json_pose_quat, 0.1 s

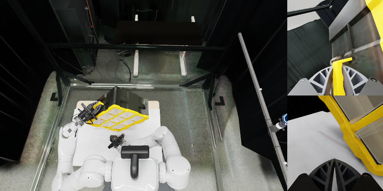R 310 228 40, 62 60 -50, 69 -72 0, 0. L 447 272 385, 73 -68 9, -50 -62 -60, 21. Camera -91 -32 1409, 51 0 -86, 1 -100 1
{"right": {"position": [0.310, 0.228, 0.040], "rotation": [0.187, -0.803, -0.324, -0.464], "gripper": 0.000}, "left": {"position": [0.447, 0.272, 0.385], "rotation": [0.036, 0.518, -0.432, 0.738], "gripper": 0.021}}

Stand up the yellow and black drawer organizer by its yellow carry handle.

{"right": {"position": [0.321, 0.227, 0.035], "rotation": [0.151, -0.824, -0.269, -0.475]}, "left": {"position": [0.447, 0.273, 0.385], "rotation": [0.036, 0.517, -0.432, 0.738], "gripper": 0.000}}
